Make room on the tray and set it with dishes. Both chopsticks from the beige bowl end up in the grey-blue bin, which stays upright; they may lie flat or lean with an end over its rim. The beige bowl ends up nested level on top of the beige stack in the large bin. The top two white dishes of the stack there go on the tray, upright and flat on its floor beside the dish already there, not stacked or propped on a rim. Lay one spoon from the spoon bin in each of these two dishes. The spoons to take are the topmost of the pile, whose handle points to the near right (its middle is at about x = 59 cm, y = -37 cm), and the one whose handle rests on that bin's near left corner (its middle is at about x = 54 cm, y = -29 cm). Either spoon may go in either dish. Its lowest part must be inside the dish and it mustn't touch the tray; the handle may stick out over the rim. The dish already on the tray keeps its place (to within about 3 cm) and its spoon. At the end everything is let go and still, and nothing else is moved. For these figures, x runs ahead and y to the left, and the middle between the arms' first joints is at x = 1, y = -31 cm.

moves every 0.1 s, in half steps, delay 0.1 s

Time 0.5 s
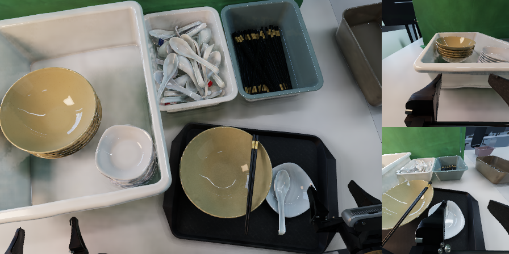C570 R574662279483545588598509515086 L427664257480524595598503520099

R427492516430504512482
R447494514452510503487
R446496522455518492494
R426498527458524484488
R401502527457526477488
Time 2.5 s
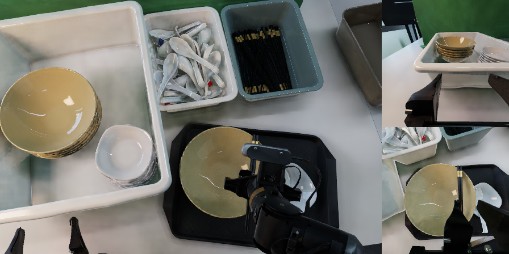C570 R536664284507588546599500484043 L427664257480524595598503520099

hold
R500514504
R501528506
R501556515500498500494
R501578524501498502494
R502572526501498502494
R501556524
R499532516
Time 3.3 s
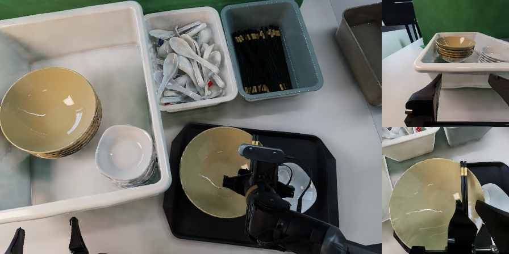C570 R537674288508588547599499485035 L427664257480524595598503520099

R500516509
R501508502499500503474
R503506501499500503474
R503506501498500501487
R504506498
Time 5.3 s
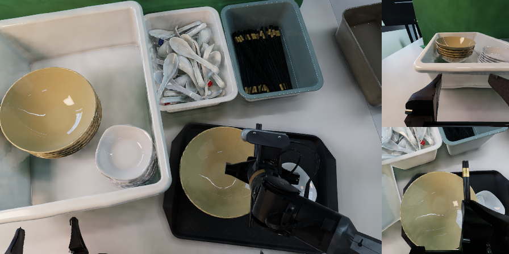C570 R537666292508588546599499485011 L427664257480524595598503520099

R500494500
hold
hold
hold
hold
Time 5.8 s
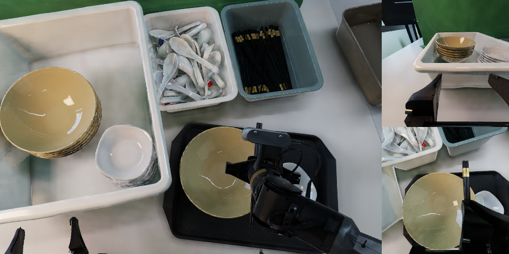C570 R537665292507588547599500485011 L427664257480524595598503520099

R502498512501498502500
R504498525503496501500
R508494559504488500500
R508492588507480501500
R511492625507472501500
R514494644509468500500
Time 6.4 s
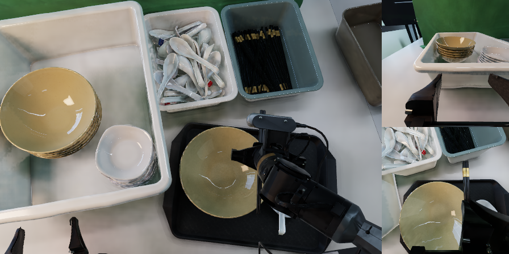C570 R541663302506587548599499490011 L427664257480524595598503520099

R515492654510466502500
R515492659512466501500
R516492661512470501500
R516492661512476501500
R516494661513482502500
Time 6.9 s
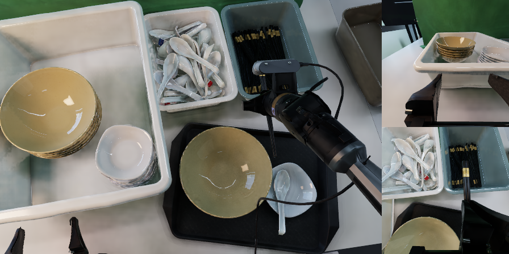C570 R545661333496585553600499509011 L427664257480524595598503520099

R516494661513486502500
R516494661513490502500
R518494660513494502500
R521500653510498502500
R522506651508500503500
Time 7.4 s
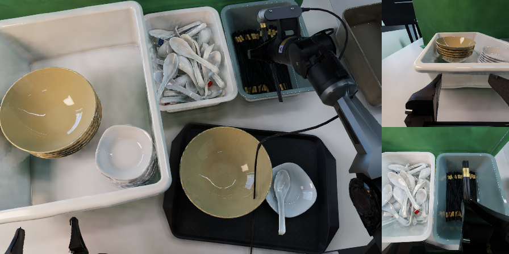C570 R549660367490580559599500517011 L427664257480524595598503520099

R518546608498500501500
R515586567490498498500
R508618523481498499500
R503628501478498498500
R501612493481500499500
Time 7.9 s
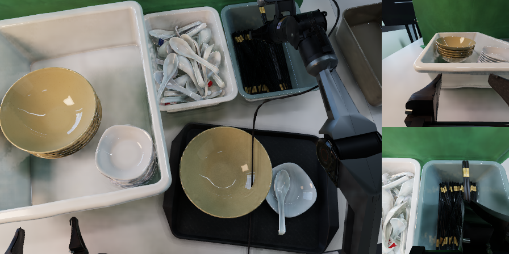C570 R553673384491583555598499517011 L427664257480524595598503520099

R499596494486500498500
R500570500490500498500
R500552504
R499528507
R497512508
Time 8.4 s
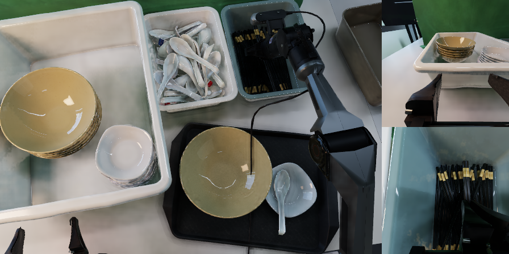C570 R553689382493589546598499518011 L427664257480524595598503520099

R497504508503502501517
R499504507501502502517
R497504508501502502510
R497506504
R501506502
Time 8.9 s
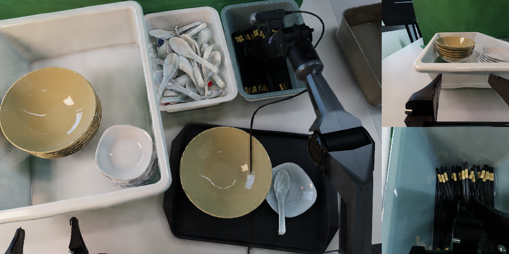C570 R553690383492588546598499518027 L427664257480524595598503520099

R500504500
hold
hold
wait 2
R501486497503500501500 L509490500497504499500
R502472495505500502500 L518482500493510499500
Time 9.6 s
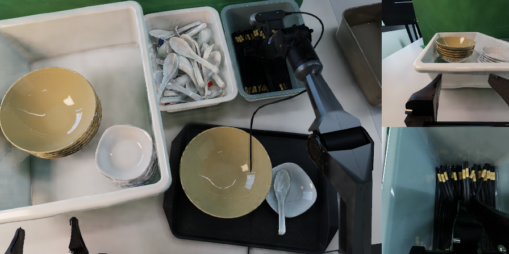C570 R553691383492589546598499517027 L427664257480524595598503520099

R503434480513498502500 L542458503481524499488
R505396470518496504500 L564440505472538499488
R510374441518490504500 L585430512460552505483
R514366414514484502500 L595430518453560513488
R518384400509480500500 L603444530452562525484
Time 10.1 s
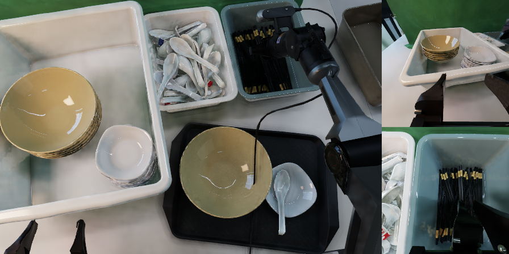C570 R554676375490586550598500519027 L438654258501539592600504497080

R517402399506480499500 L608458538455564535489
R514432423504484500500 L622478547462562544487
R510456445502488499500 L631490551468558551491
R505478470502492499500 L639504545478554550489
R502492483 L644516538486552550493
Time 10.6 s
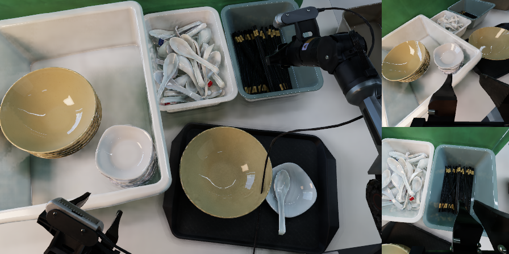C570 R557659360484584552596500529027 L460646266524566571586520452059

R502498490 L649530522493552547492
R502498495 L648536511497550547494
R502496495 L647544496502548542493
R503498496 L646550485505546540495
L641554472510544536494
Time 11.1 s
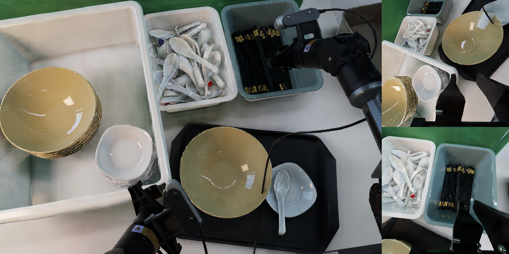C570 R557658358484584552595500530027 L491653270523580556551539423046

L635558461511544535500
L616554458512538528495
L599548457512532523500
L570536466510524515500
L551526473508516511500
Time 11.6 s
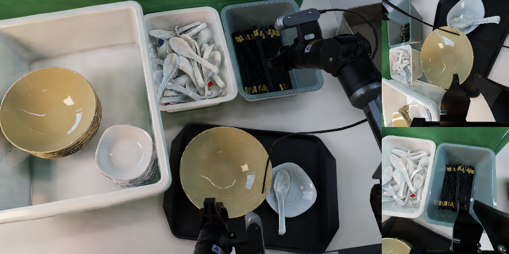C570 R557658357483584552595500531027 L517666263522582553514551415037

L528512488505508506500
L515502494
L504498500
L503496501
L503498501
L503498501
hold
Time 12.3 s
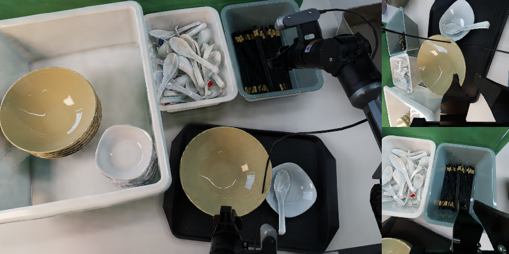C570 R557658357483584552595500531027 L524669260522581554505554416037

hold
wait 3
L501508502
L502516504
L503538510
L502556517500502500500
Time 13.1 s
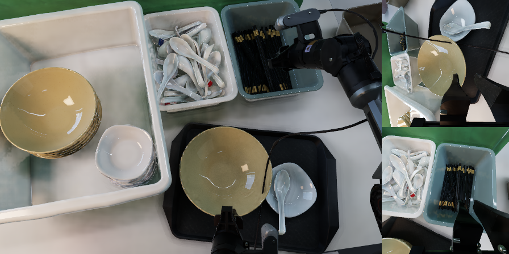C570 R557658357483584552595500531027 L524670260522581555506555417037

L500566525500502500494
L498564530500502500494
L498550526
L499538521
L497522511
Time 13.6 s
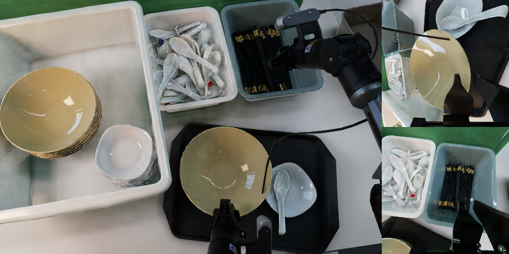C570 R557658357483584552595500531027 L524681265521581555505556417032

L497512504
L496508500
L496508500
L496508500497500499469
L496508500497500499469
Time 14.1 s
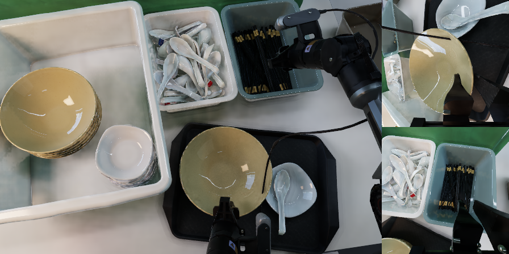C570 R557658357483584552595500531027 L524682266522580555505556417025

L496506500499500498483
hold
L499498503
hold
L497488504
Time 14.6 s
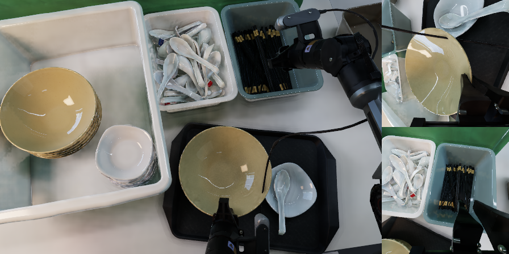C570 R557658357483584552595500531027 L524683265523581554505555417003

L497478504
L498452505
L498424505
L502402508
L505388509
L506406508
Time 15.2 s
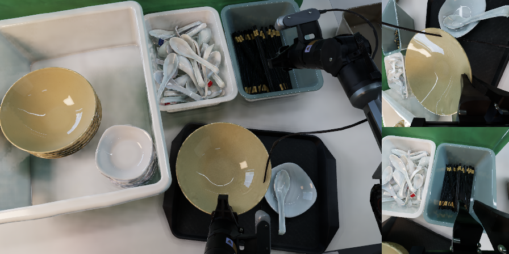C570 R557658357483584552595500531027 L523678266521582553505554416003

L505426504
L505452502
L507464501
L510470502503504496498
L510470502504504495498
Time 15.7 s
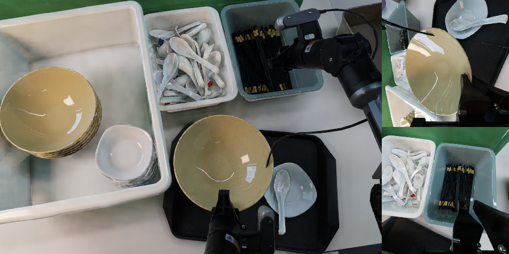C570 R557658357483584552595500531027 L522669267519582553505554416003

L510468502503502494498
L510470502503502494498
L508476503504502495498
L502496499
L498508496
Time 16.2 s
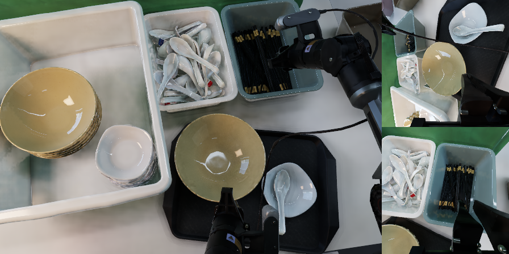C570 R557658357483584552595500531027 L524663268523580555506556417000

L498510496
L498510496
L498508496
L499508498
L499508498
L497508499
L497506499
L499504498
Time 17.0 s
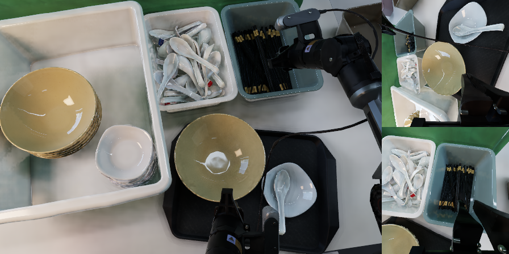C570 R557658357483584552595500531027 L524664267523580555505556417000

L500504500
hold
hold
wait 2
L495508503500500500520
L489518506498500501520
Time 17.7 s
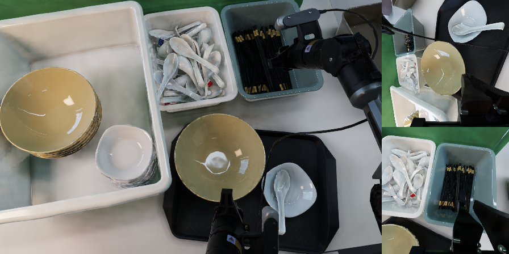C570 R557658357483584552595500531027 L524664267522580555505555417000

L487548514499500498528
L488572520499502498516
L493580531501500497505
L499576537
L504554534
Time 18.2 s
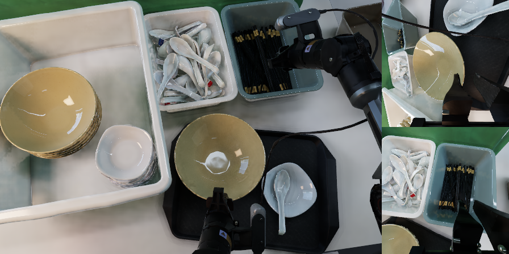C570 R557658357483584552595500531027 L520677270520581554504555417033

L506538529
L505518518
L505506509
L505500504
L504500503
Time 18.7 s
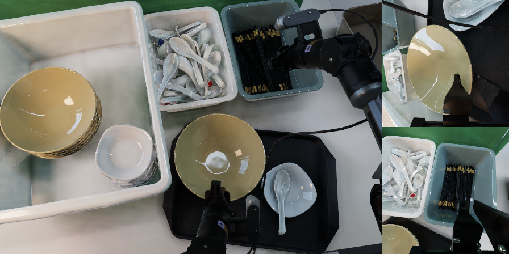C570 R557658357483584552595500531027 L520683274521581555505555417033

L502498504498502496468
L502498504499502498468
L501498502499502498483
hold
L503494501
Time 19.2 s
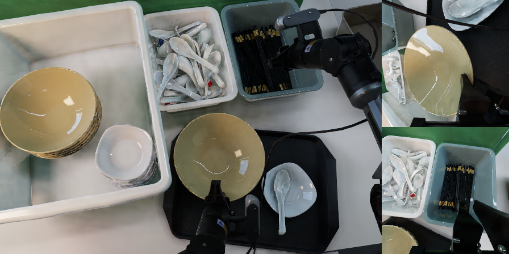C570 R557658357483584552595500531027 L520684275522581554504555416003

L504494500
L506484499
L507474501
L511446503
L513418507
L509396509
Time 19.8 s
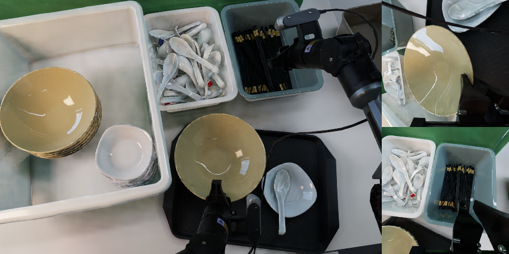C570 R557658357483584552595500531027 L521682274522582552505553415003

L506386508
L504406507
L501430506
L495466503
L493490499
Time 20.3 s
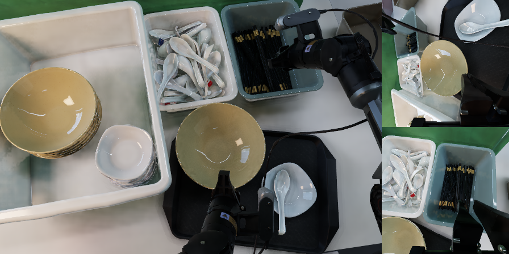C570 R557658357483584552595500531027 L523664276524580554504555417000

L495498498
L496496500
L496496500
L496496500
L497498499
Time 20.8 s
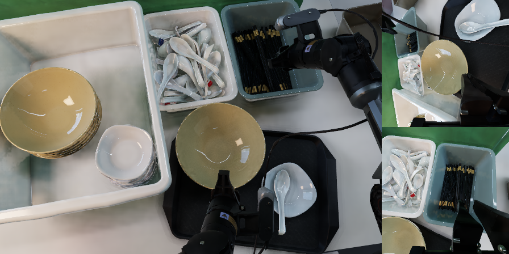C570 R557658357483584552595500531027 L522664276523581554503555417000

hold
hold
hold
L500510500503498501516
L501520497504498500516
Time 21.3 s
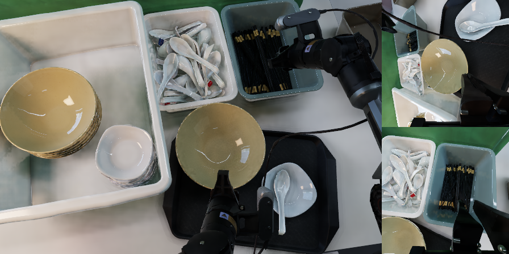C570 R557658357483584552595500531027 L522663276523581554504555416002

L500542496507498501540
L499564494511500503534
L503568501509502504527
L504568507506504503511
L504560516504504503500
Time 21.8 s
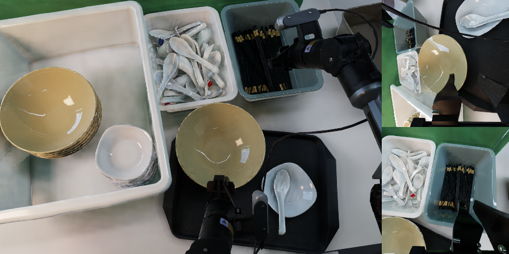C570 R557658357483584552595500531027 L521671276521578559507559419053

L502556521
L501554524
L499554523
L499550519
L499546516
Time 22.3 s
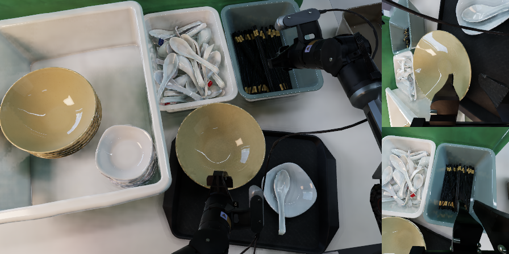C570 R557658357483584552595500531027 L521679280521577560507560420055

L498534510
L499526503
L499520498
L498518496
L498518496500504504460
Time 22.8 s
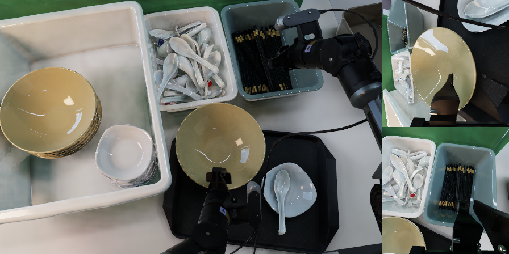C570 R557658357483584552595500531027 L521682283521577560507560420055

L498518496500504504460
L498516496499502503460
L501510497499502503478
L500502500500500500495
L501494502
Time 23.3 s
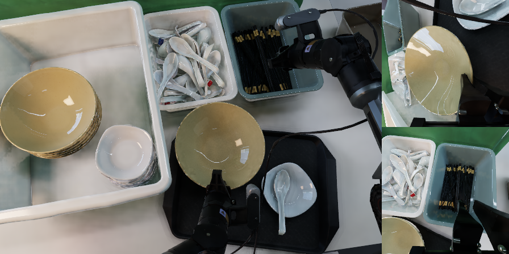C570 R557658357483584552595500531027 L521685282521578559505559420003

L501496502
L501496502
L502488499
L504480498
L504474495
L508466494
L508468494
L510470497
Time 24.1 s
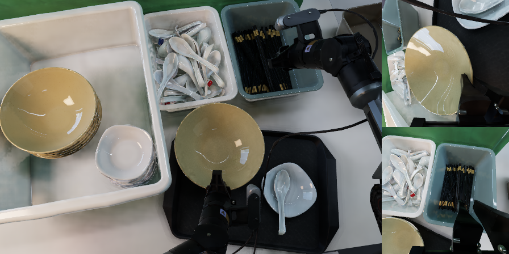C570 R557658357483584552595500531027 L521684281519579558505559419003

L511470499
L512470501
L512472501
L511472499503502496498
L509476500
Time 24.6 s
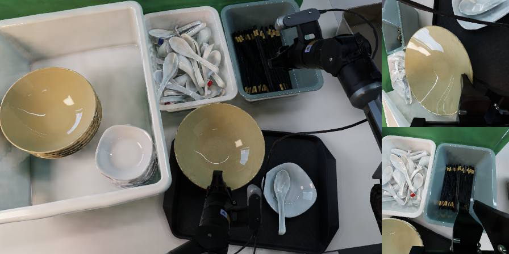C570 R557658357483584552595500531027 L521683281519579558505559419003

L504484500
L503494501
L500498500
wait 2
L503490501
L504480500
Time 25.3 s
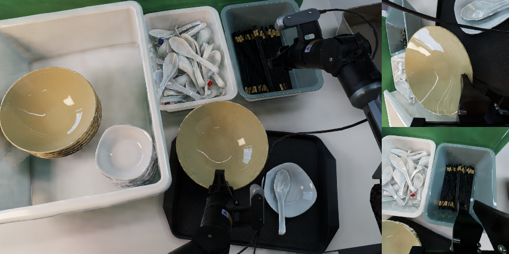C570 R557658357483584552595500531027 L522681281521578559505559419003

L512452501
L516430501
L516394501
L513372500502498499498
L496352500500494500498
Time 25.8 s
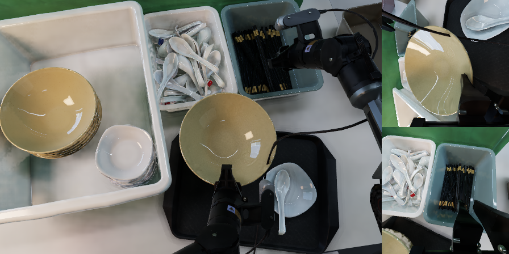C570 R557658357483584552595500531027 L525667281520578559506559420003

L479344499500490500498
L431372511498482501498
L393400524496476502498
L360452539496468500498
L343488550496464500498
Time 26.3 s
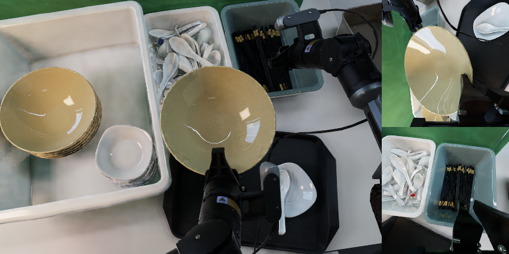C570 R557658357483584552595500531027 L515640283514579560514559420003

L340510552496464500498
L339520550496466500498
L343518550497468499498
L347514553499468498498
L348512555499468498498
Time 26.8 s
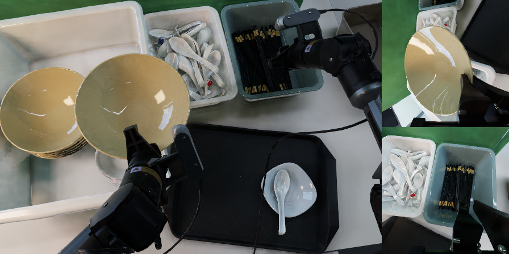C570 R557658357483584552595500531027 L483640291499581558534555424003

L348514555498468496498
L348514555500470496498
L348514555501470497498
L368534549501474497498
L385556544502478499498
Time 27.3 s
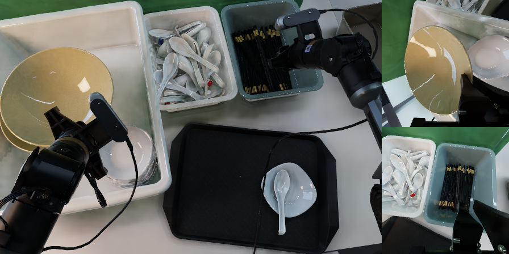C570 R557658357483584552595500531027 L446642301484583553555552435003

L429588537500488500498
L463606528501494497498
L489598522
L497582520
L499558519
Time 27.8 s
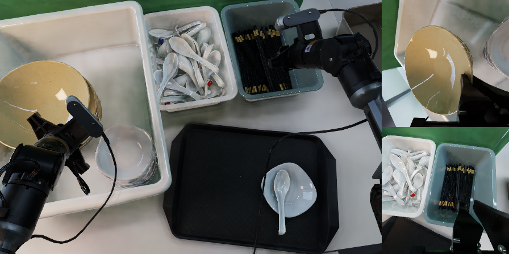C570 R557658357483584552595500531027 L434658304480584550560550438003

L498542517
L498526514
L498516513
L498512510
L498512510
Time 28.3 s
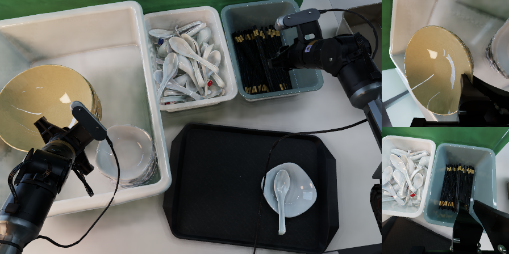C570 R557658357483584552595500531027 L434663305480584551561552439003

L495510512503502501515
L494508514503502501515
L494508510500500500511
L496512502
L498514501
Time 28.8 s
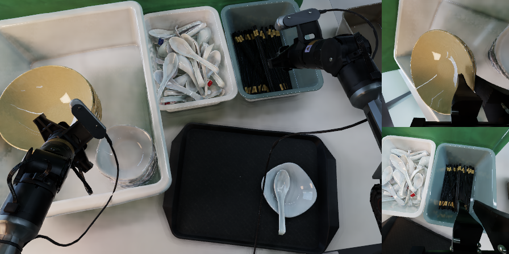C570 R557658357483584552595500531027 L434662307481582554559554440017

L497516499
L497518499
L497518499
L497516499
L498512496
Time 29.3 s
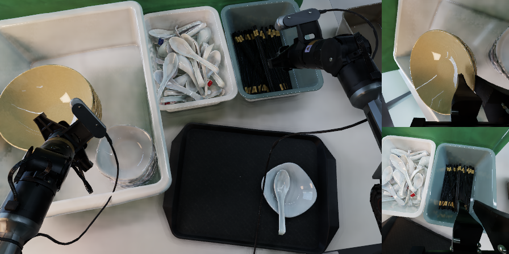C570 R557658357483584552595500531027 L434662307480582554559554440017

L498508496
L498508496
L501508497
L499506498
L499506498
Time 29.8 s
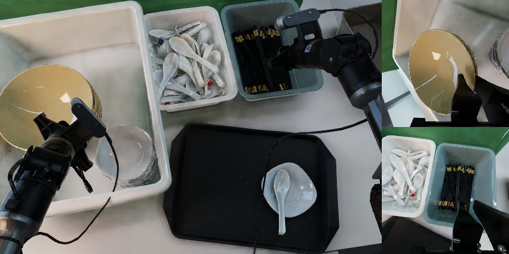C570 R557658357483584552595500531027 L434663307480582553560553440017

L501506497
L501504497
L499504498
L499504498
L499504498
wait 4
L503492494
L508480489
L516462483
L519444476
L533432472501510502500
L540426468501522502500
L548440462497550506500
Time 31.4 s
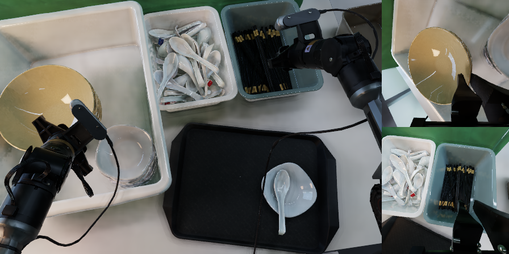C570 R557658357483584552595500531027 L435659303479585549559551437017

L552454457492572511500
L558466452487590514500
L559474444483598515500
L558482443483598515500
L556482444485598515500
